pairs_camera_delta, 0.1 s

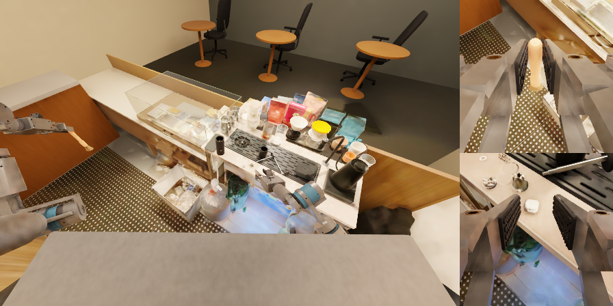R 166 102 856, -12 -19 97, 99 -11 10, 34. L -747 -107 719, -23 -8 97, 94 -26 21, 15. Base. Camera 781, 0 -62 -78

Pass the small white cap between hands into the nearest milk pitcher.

R: position x=-3 y=+1 z=-1 rotation rx=-0.1 ry=-0.3 rz=-0.3 grip=+1 | L: position x=+0 y=+0 z=+0 rotation rx=+0.0 ry=+0.0 rz=+0.0 grip=-15 | base forward=+0 left=+0 turn_left=+0.0
